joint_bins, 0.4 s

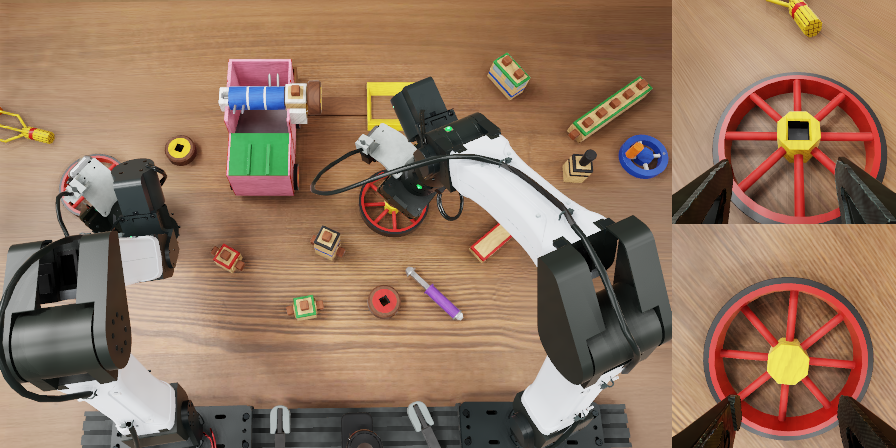R joints 24 107 74 -44 -7 -27, 350 -78 82, 16 20 -97, 77 -63 0, 50. L joints 7 105 33 32 -39 -27, 362 403 52, 51 70 -50, 81 -59 0, 52. Camera 20 23 905, 32 0 -95, -2 -100 -1

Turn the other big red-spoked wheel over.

128 128 128 128 128 128 139 136 142 135 139 136 135 145
